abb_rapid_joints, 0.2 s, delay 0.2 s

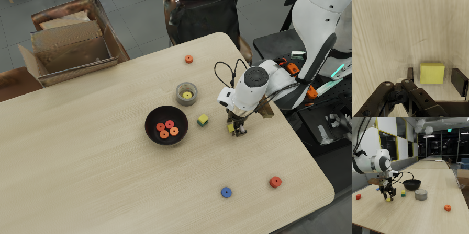R joints 12 29 4 -132 -7 162 24, 499 152 16, 0 0 -100, 4 100 0, 54. Camera 838 505 958, -12 -44 -89, -96 29 -1
MoveAbsJ [11.9,29.0,4.0,-131.5,-7.1,161.9,24.0], vmax, fine, tool0;
g_MoveTo 54.0;

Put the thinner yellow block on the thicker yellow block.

MoveAbsJ [11.9,28.7,4.0,-131.8,-7.4,161.9,24.9], vmax, fine, tool0;
g_MoveTo 13.9;
